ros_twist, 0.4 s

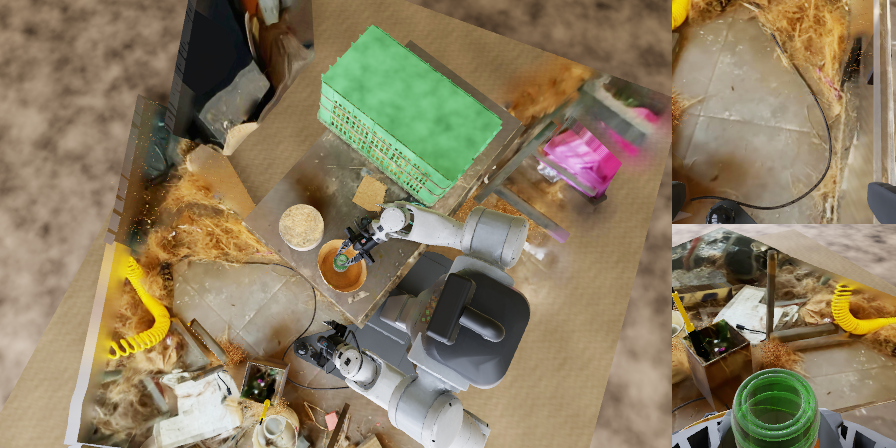R 299 -60 215, 43 75 -50, 87 -49 1, 31. L 261 202 184, 58 -9 -81, -15 -99 0, 82. Camera 261 77 1559, 8 -18 -98, -91 -42 0

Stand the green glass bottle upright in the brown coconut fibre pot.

right_twist: {linear: {x: -0.001, y: 0.001, z: -0.002}, angular: {x: 0.00, y: 0.01, z: 0.00}}
right_gripper: {position: 0.052}
left_twist: {linear: {x: 0.000, y: 0.000, z: 0.000}, angular: {x: 0.00, y: 0.00, z: 0.00}}
left_gripper: {position: 0.082}
